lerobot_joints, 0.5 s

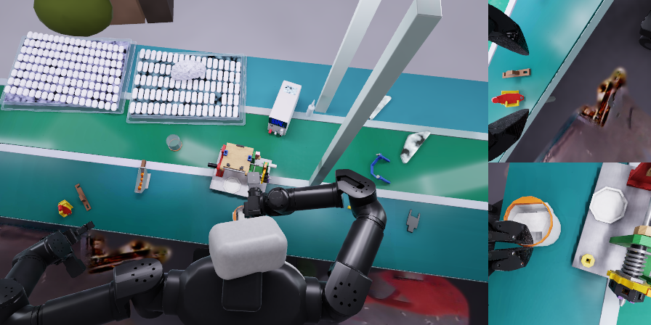R joints -81 -29 114 -116 -152 1 -68, 281 -30 79, 1 0 -100, 10 -100 1, 3. L joints -62 114 -109 -97 -68 -17 -5, 184 673 90, 34 17 -93, -55 84 -5, 91. Camera 49 -5 1389, 34 2 -94, 5 -100 0
{"right_j1.pos": -80.5, "right_j2.pos": -29.4, "right_j3.pos": 114.0, "right_j4.pos": -115.8, "right_j5.pos": -151.5, "right_j6.pos": 0.8, "right_j7.pos": -67.9, "right_grip.pos": 3, "left_j1.pos": -61.8, "left_j2.pos": 113.7, "left_j3.pos": -108.9, "left_j4.pos": -96.9, "left_j5.pos": -67.7, "left_j6.pos": -16.6, "left_j7.pos": -4.9, "left_grip.pos": 99}

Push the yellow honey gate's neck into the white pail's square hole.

{"right_j1.pos": -80.3, "right_j2.pos": -29.5, "right_j3.pos": 114.2, "right_j4.pos": -115.8, "right_j5.pos": -151.5, "right_j6.pos": 0.8, "right_j7.pos": -67.8, "right_grip.pos": 0, "left_j1.pos": -62.2, "left_j2.pos": 115.1, "left_j3.pos": -109.8, "left_j4.pos": -97.5, "left_j5.pos": -68.7, "left_j6.pos": -15.1, "left_j7.pos": -6.3, "left_grip.pos": 100}
